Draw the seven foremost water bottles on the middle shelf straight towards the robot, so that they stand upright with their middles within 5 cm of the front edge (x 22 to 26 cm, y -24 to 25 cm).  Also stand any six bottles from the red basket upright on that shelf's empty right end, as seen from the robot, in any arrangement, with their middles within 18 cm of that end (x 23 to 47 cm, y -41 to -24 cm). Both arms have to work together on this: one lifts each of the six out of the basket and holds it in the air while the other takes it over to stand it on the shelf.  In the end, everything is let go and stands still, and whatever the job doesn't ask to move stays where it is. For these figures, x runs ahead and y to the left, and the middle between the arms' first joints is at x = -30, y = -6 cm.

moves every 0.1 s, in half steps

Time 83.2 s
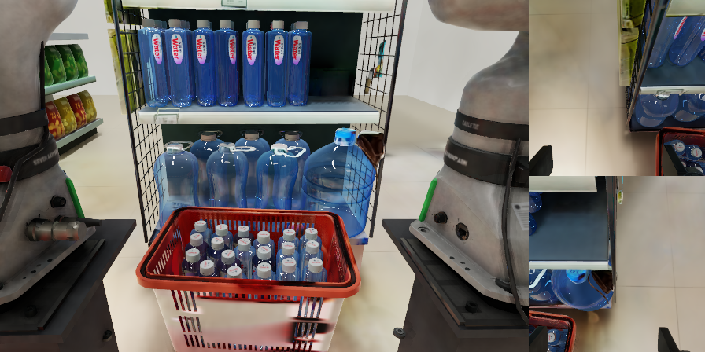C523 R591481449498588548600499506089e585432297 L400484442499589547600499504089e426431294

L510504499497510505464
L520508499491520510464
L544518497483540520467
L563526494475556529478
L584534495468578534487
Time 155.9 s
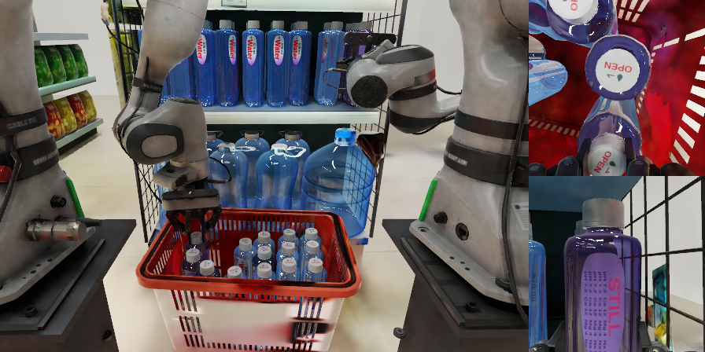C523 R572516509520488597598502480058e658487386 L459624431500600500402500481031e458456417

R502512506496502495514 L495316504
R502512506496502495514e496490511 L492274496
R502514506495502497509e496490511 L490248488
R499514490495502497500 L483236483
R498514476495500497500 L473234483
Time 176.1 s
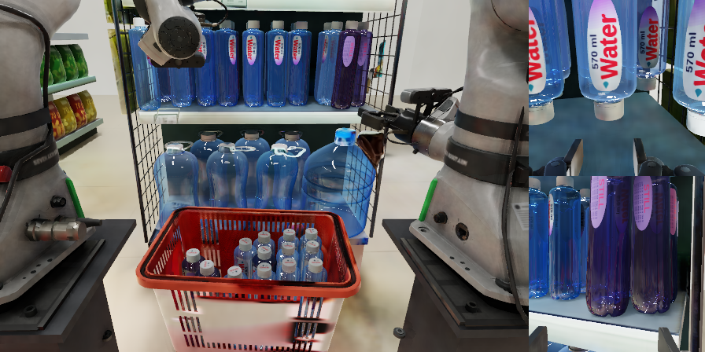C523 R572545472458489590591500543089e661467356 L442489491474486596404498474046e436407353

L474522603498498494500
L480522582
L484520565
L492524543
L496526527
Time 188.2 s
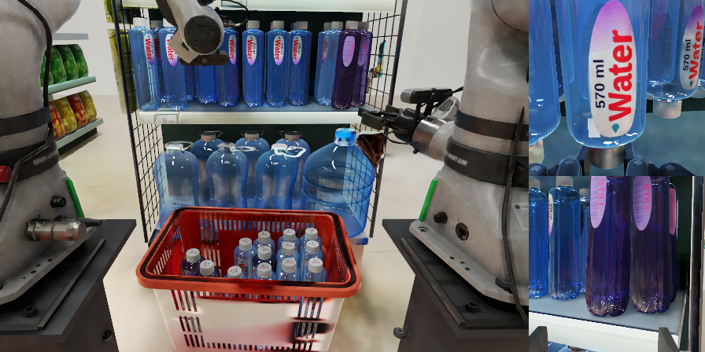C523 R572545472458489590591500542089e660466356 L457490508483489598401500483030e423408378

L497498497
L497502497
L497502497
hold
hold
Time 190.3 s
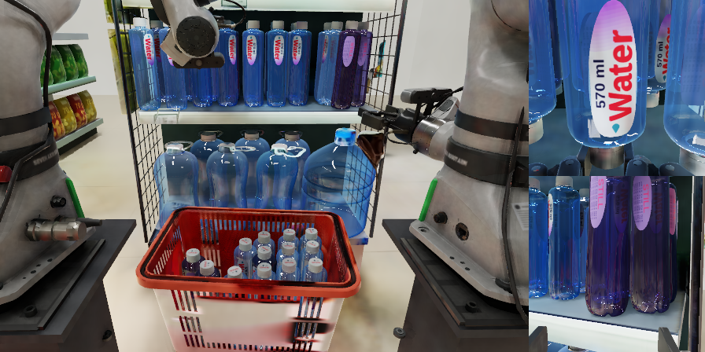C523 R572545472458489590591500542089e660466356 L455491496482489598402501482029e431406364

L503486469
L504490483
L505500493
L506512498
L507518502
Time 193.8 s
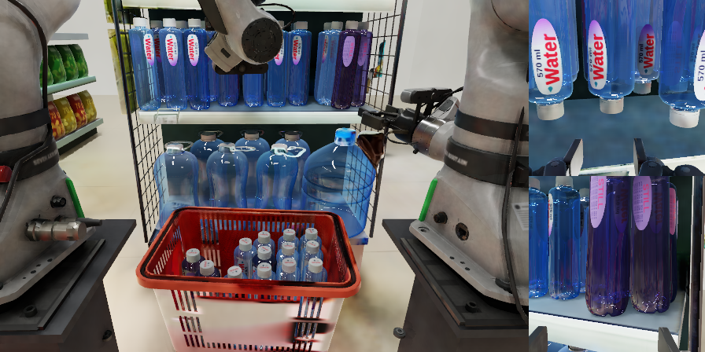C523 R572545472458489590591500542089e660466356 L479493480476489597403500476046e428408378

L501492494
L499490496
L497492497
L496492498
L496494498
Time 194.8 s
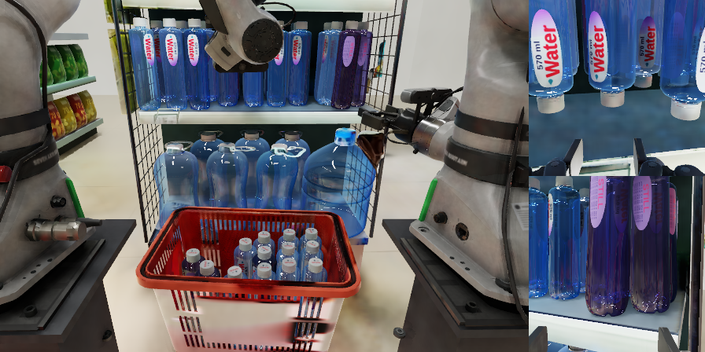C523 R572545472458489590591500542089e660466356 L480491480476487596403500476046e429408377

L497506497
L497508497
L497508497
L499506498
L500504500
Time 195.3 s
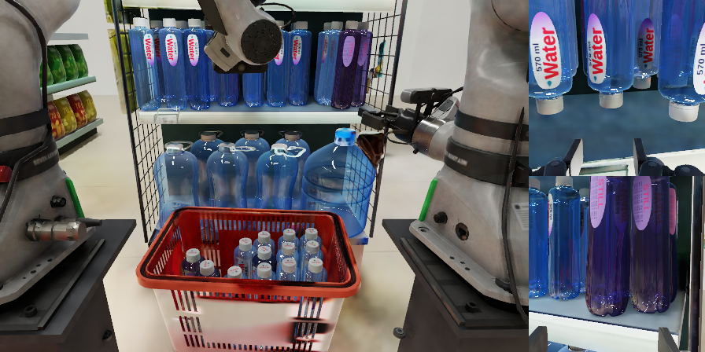C523 R572545472458489590591500542089e660466356 L479491480476487596403500476046e429408376

hold
L497500513
L495500528
L484500562
L483500595
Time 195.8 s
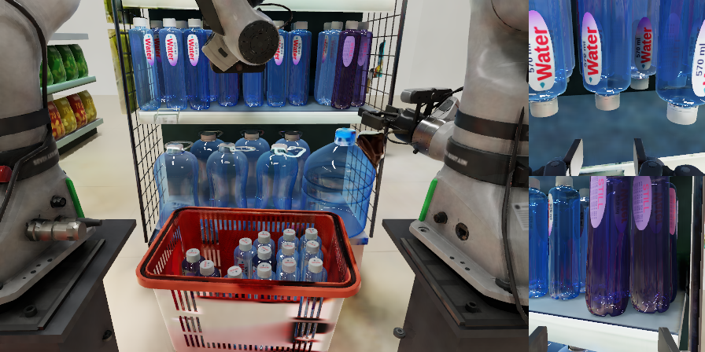C523 R572545472458489590591500542089e660466356 L477491483476486596403500476046e428408377

L481504618
L480512626
L483518618492498499500e457532593
L487522607492498499500e461534584
L495520585493500501500
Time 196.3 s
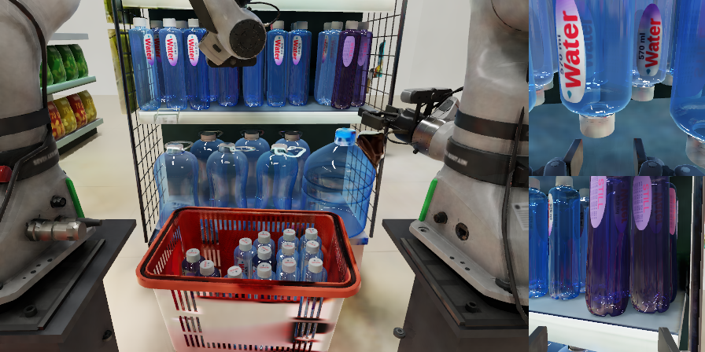C523 R572545472458489590591500542089e660466356 L472489501476486596403502476046e424411386

L502520566494502502500
L510528544495502504500
L511536529495502504500
L511534522495500504500
L508530519
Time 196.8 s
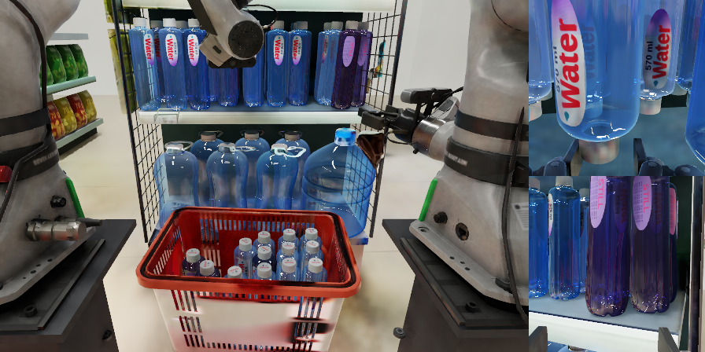C523 R572545472458489590591500542089e660466356 L472491506476488596403502476046e422413390

L507520518
L506516516
L506512516498500504460
L504512515499500506460
L503504513500498503460
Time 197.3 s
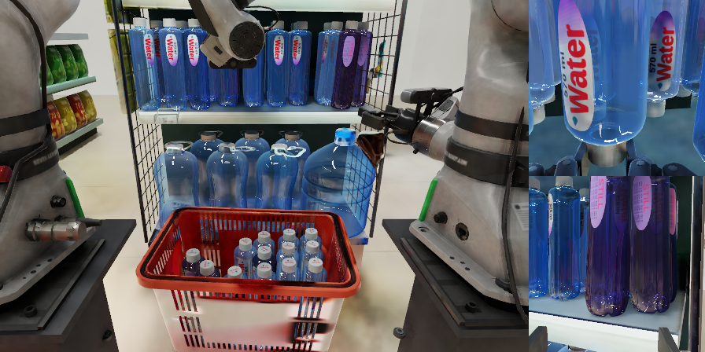C523 R572545472458489590591500542089e660466356 L473492507477487597403500477032e421413392

L499496511498498501468
L498494507497498500470
L498490504499500498471
L497490503499500498471
L497490503
L497490503
L497490503
L497490503
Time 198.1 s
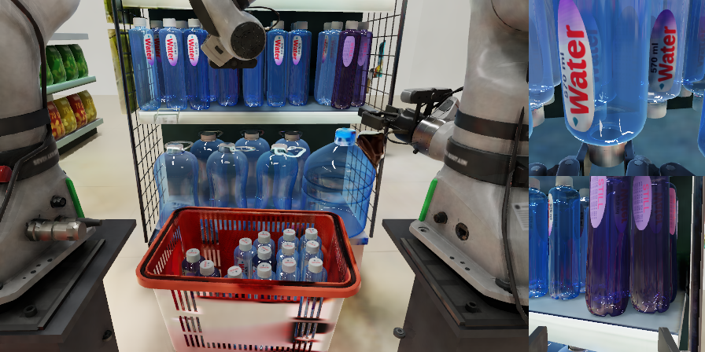C523 R572545472458489590591500542089e660466356 L473492508476488596403500476030e421414393

L498490501
L499490498
L500490497
L502490496
L502490496
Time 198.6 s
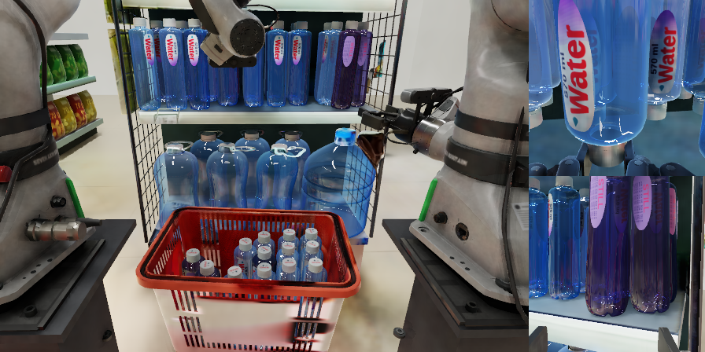C523 R572545472458489590591500542089e660466356 L472492509476489597403501476030e420414393

L501490494
L499490496
L499490496
L499492498
L499494498
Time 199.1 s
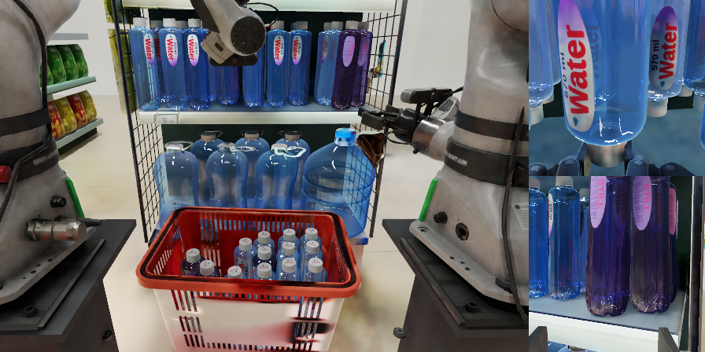C523 R572545472458489590591500542089e660466356 L472491508476489597403501476030e421413392

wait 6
L499496498
L499494498
L499494498
L500494500
hold
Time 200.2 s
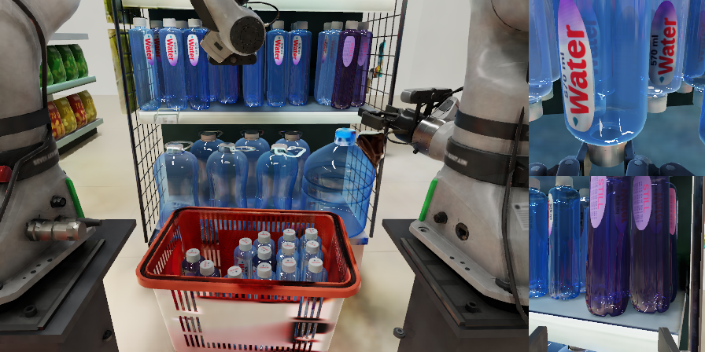C523 R572545472458489590591500542089e660466356 L472490508477488596403500476030e421413391

hold
L499500493
L500502487
L502502467
L503500451
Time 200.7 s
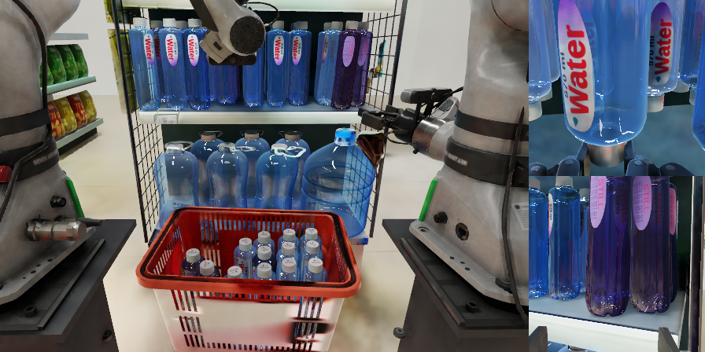C523 R572545472458489590591500542089e660466356 L472490506476489596403499476030e422412389

L503498438
L502494431
L500492443
L497490456
L495490475
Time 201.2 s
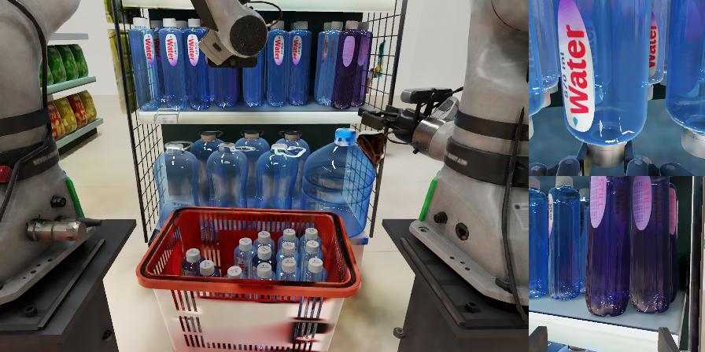C523 R572545472458489590591500542089e660466356 L473490496476488596403499476030e425409382

L495494491
L496502498
L498512501
L500514503
L501516504
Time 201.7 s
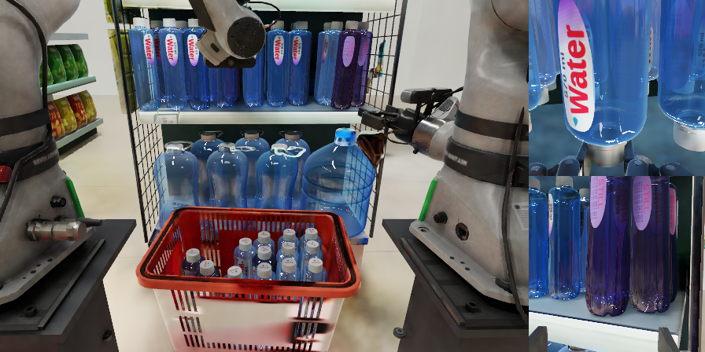C523 R572545472458489590591500542089e660466356 L473490494477487596403498476030e426409380

L501512504
L501512507
L501510507501500494516
L502508509501500494516
L504508507501500494516
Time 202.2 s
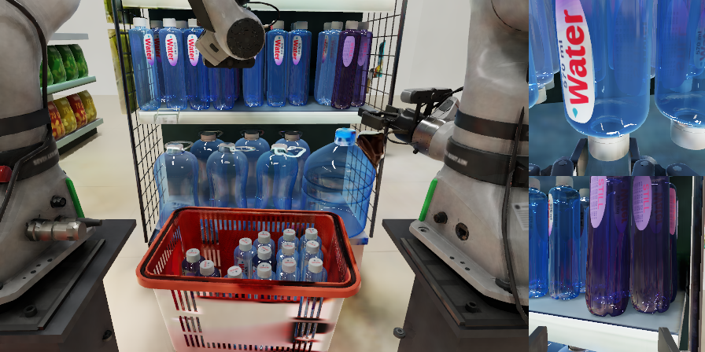C523 R572545472458489590591500542089e660466356 L472489494476486596403498475042e426409380

L506512508498502494508
L511520491495502494500
L512522477493502495500
L524522444495502497500
L528524415493500498500
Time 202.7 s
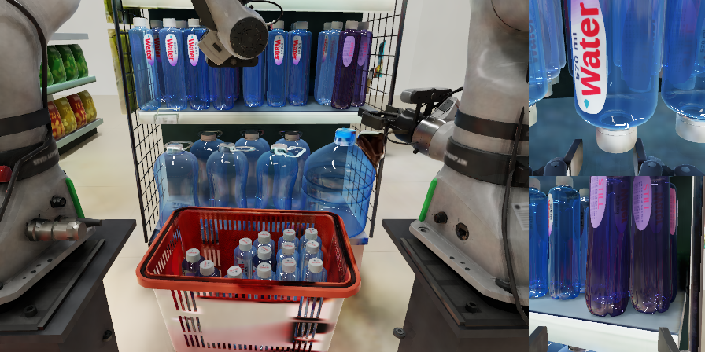C523 R572545472458489590591500542089e660466356 L474489493476486596403500476046e427409379

L560520409496506498500
L590514415497512500500
L609514440497516500500e514512533
L613522464496516498500
L575530500492508499500
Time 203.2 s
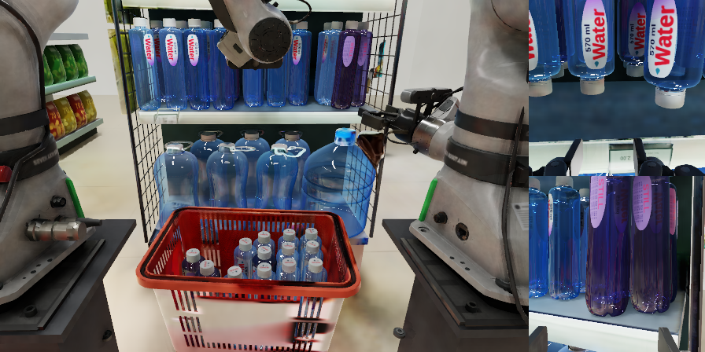C523 R572545472458489590591500542089e660466356 L492487478486483598401501486046e431408376

L542536532490502501500
L515540543488498502500
L502538537488496502500e492520556
L505536522488498502500e495516541
L509530511491500502500
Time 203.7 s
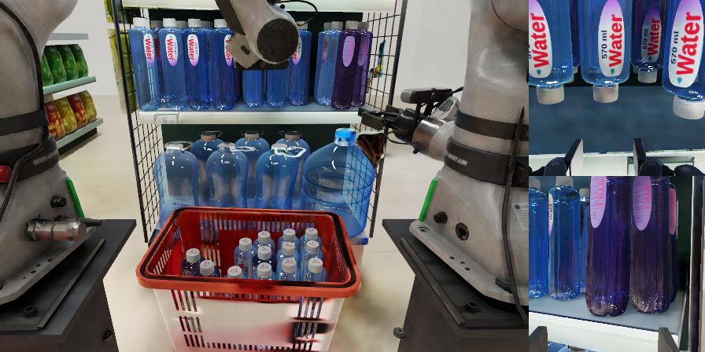C523 R572545472458489590591500542089e660466356 L495489482486485598401502486046e430411383

L512526505491500502500
L511526504491500502500
L508524506493500501500
L504520507
L501512507
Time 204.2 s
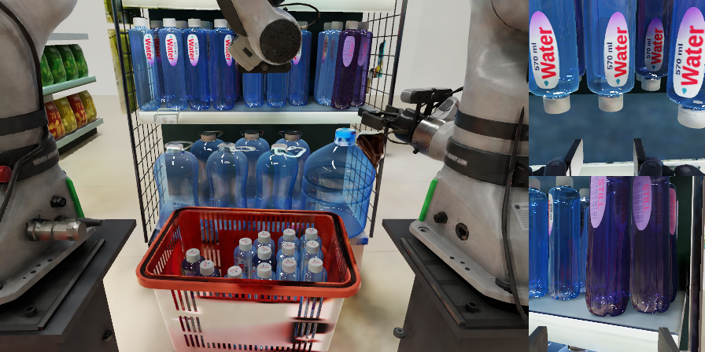C523 R572545472458489590591500542089e660466356 L496491482487487598401500487046e430411385

L500506503
hold
L500494497
L500494497
L500494497
L500494497
L500494497
L499494498
L499494498
L499494498
L498494510
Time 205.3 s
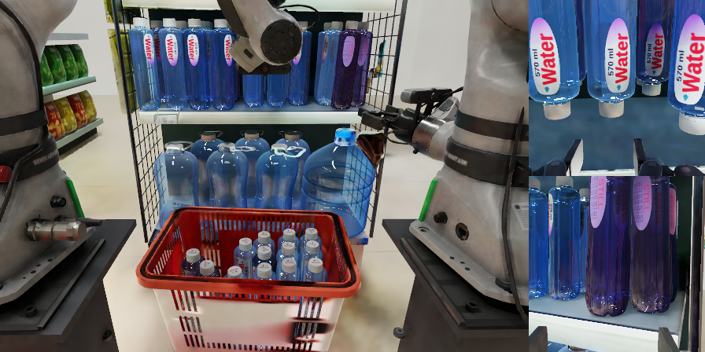C523 R572545472458489590591500542089e660466356 L496493483486489598401501486046e430412387

L495494522
L489494553501504502500
L482498582498506501500
L479506603
L478510612
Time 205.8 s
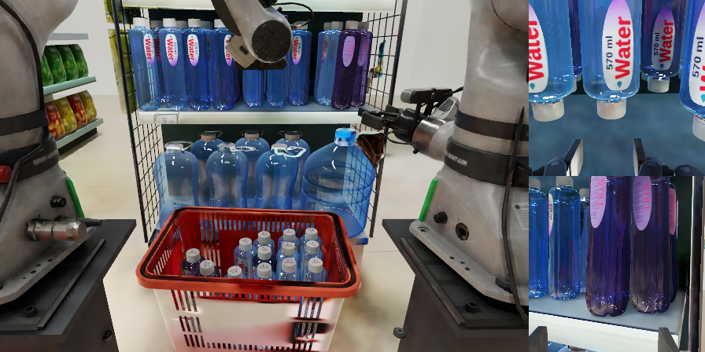C523 R572545472458489590591500542089e660466356 L495489493489485598401500489046e428413389

L485516601494502499500
L493522589493502498500
L499526571493500498500e490526547
L500526557492500499500e494522539
L504534539492500499500
